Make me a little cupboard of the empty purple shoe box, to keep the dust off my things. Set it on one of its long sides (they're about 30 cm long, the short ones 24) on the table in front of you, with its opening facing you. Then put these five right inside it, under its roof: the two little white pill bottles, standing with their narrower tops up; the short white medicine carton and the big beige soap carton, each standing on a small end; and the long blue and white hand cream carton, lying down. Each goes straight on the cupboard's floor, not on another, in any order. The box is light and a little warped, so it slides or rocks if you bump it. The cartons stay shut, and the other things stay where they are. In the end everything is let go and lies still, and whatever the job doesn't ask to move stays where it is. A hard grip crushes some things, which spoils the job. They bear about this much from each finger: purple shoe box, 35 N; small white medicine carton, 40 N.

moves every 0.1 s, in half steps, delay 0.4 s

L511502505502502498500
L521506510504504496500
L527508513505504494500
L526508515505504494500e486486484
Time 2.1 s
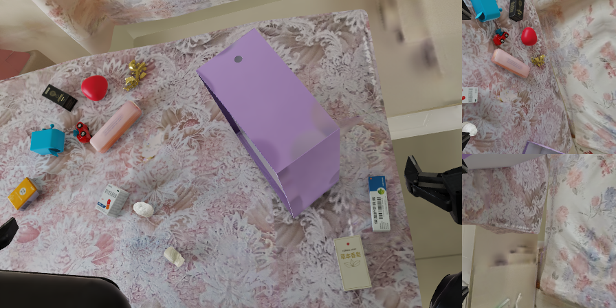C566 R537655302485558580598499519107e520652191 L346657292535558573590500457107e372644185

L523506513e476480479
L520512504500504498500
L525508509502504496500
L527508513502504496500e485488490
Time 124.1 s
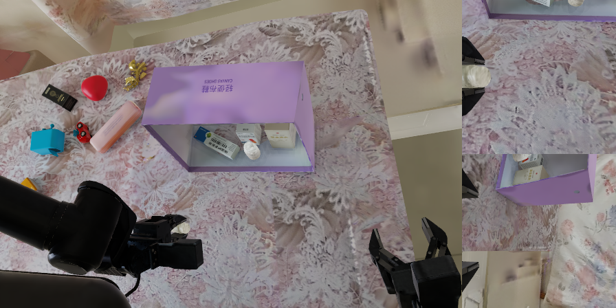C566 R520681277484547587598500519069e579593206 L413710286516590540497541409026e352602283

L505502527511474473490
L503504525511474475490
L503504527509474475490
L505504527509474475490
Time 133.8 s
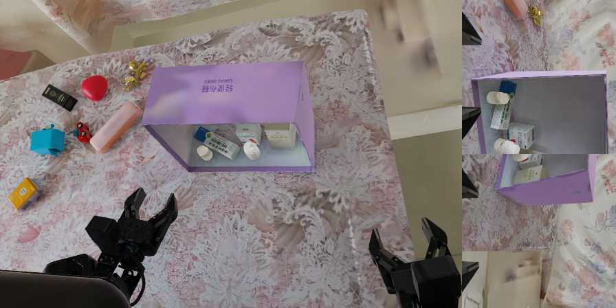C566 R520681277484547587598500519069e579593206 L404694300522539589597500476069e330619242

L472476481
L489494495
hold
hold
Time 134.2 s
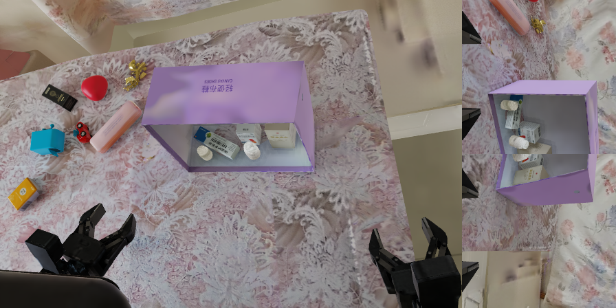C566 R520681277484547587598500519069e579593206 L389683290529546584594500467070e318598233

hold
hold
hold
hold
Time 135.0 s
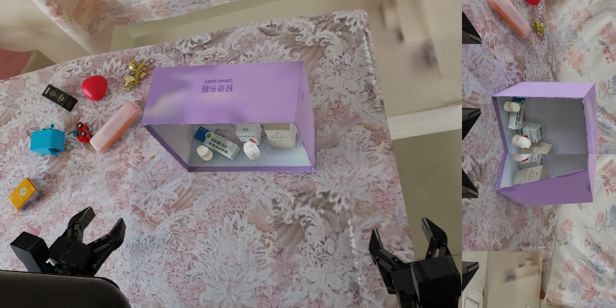C566 R520681277484547587598500519069e579593206 L386681288530547583594500466070e317593230

hold
hold
hold
hold
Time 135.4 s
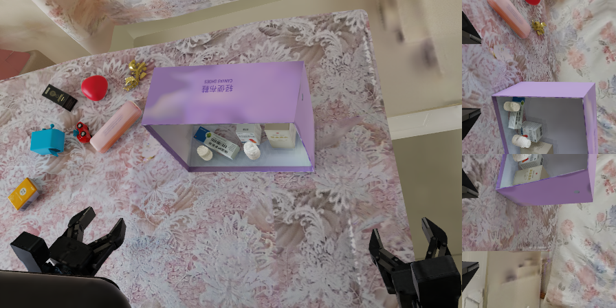C566 R520681277484547587598500519069e579593206 L386681288530547583594500466070e317593230

done
